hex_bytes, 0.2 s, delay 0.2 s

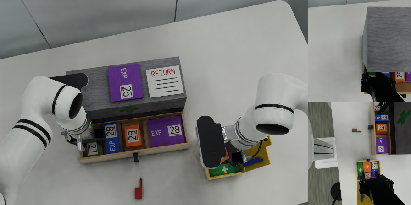R 178 813 165, -2 100 0, -16 0 99, 45. L -165 869 201, 0 100 0, 99 0 16, 35. Camera 900, 0 94 33, 100 0 0

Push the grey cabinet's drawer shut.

80080080080080080045A7EA7FC72980080080077B
